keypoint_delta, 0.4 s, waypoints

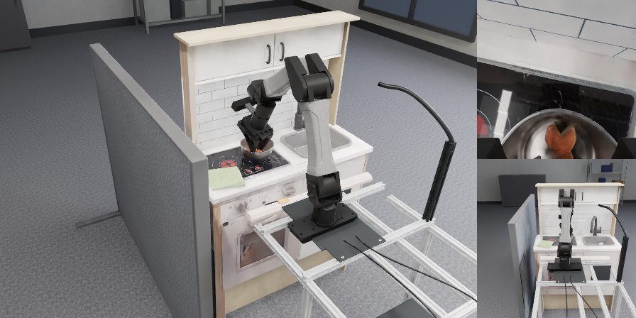R 72 772 1294, -28 92 28, 75 2 66, 35. Camera 801, 0 53 85, 100 -1 0

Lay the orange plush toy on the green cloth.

R498508501504504491510502498
